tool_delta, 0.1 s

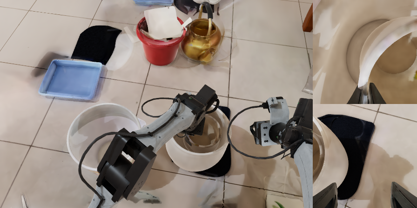R 331 691 336, -11 81 58, 99 3 14, 58. L 111 800 385, 6 97 24, 97 0 -23, 8. Camera 968, 0 85 52, 100 0 0

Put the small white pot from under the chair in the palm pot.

R500500500500500500501 L486495526500492502492
